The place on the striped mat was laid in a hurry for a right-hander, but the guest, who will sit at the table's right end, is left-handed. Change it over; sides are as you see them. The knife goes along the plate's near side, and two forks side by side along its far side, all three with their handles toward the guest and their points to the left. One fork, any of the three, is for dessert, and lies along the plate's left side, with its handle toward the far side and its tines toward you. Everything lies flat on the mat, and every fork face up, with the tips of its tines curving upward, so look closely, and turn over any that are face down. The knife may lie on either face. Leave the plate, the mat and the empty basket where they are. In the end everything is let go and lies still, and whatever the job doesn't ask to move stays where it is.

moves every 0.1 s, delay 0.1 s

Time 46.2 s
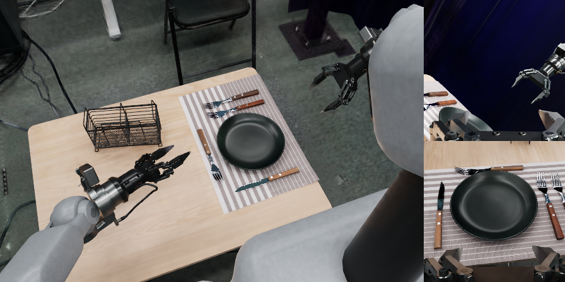C558 R573720420438577484473498596087e655636357 L481715377577507564557446438087e416659251

L499504489516500522500e500492483
L498502491517500521500
L499502491514500517500
L500502492512501514500
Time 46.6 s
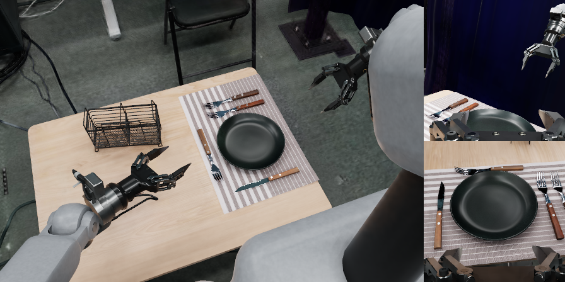C558 R573720420438577484473498596087e655636357 L479717374573515567569483429087e415654245

L501504493508501510500
L500503495506500507500
L500502497503500503500
L501502498
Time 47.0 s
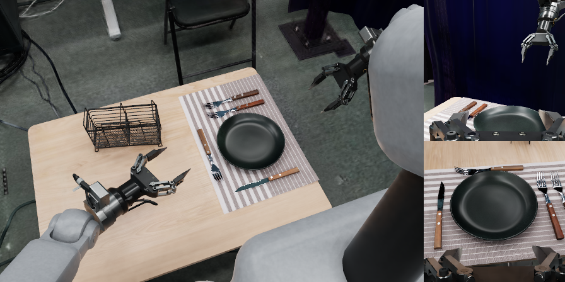C558 R573720420438577484473498596087e655636357 L479717373571517568569501428087e415652243

hold
hold
hold
hold
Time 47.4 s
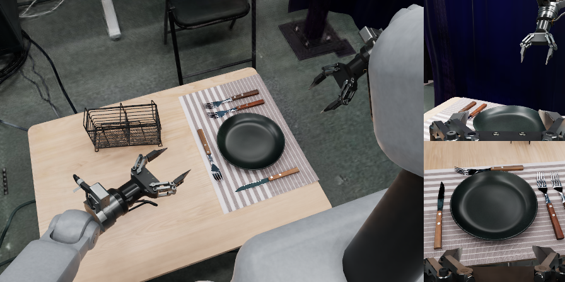C558 R573720420438577484473498596087e655636357 L479717372571517568569502428087e415652243

hold
hold
hold
hold
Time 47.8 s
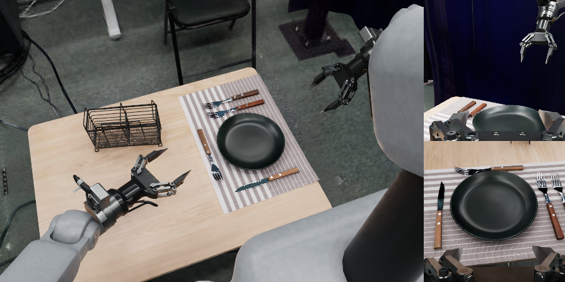C558 R573720420438577484473498596087e655636357 L479717372571517568569501428087e415652243

hold
hold
hold
hold
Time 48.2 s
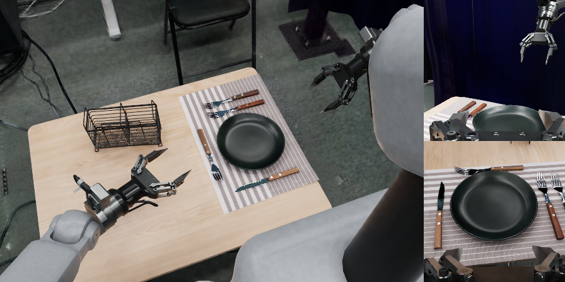C558 R573720420438577484473498596087e655636357 L479717372571517568569501428087e415652243

done
